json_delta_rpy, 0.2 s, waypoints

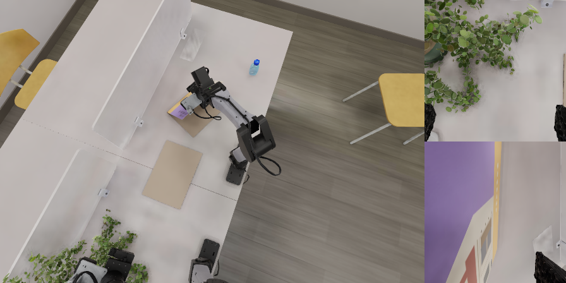R 289 -436 131, 47 -27 -84, 77 -34 54, 68. L 271 271 308, 46 0 -89, 0 -100 0, 94. Camera 47 9 1059, 10 -27 -96, -94 -35 0

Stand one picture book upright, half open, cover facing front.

{"right": {"position": {"x": 24.6, "y": -7.8, "z": 18.5}, "rotation": {"roll": 0.6, "pitch": 4.9, "yaw": -2.3}, "grip": 0.58}, "left": {"position": {"x": -0.1, "y": -0.1, "z": 0.1}}}
